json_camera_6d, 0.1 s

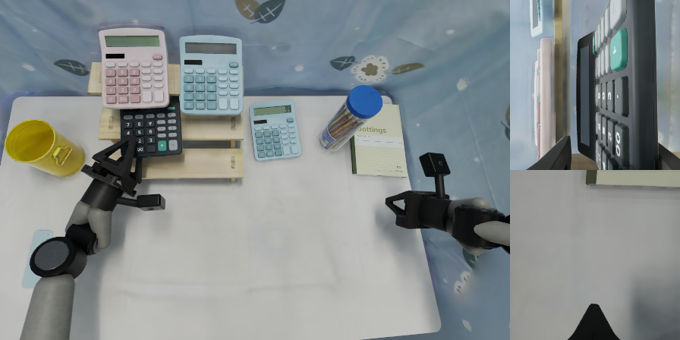R 296 70 587, -34 -8 94, 94 5 34, 0. L -240 -50 532, 37 -87 33, -8 32 94, 39. Camera 649, 8 -28 -96
{"right": {"position": [0.296, 0.070, 0.587], "rotation": [0.074, -0.996, -0.058, 0.937, 0.050, 0.345], "gripper": 0.000}, "left": {"position": [-0.240, -0.050, 0.532], "rotation": [0.928, 0.369, -0.051, -0.076, 0.320, 0.944], "gripper": 0.039}}

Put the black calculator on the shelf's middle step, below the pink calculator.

{"right": {"position": [0.296, 0.070, 0.587], "rotation": [0.075, -0.995, -0.058, 0.937, 0.050, 0.345], "gripper": 0.000}, "left": {"position": [-0.241, -0.051, 0.531], "rotation": [0.928, 0.369, -0.049, -0.076, 0.318, 0.945], "gripper": 0.069}}
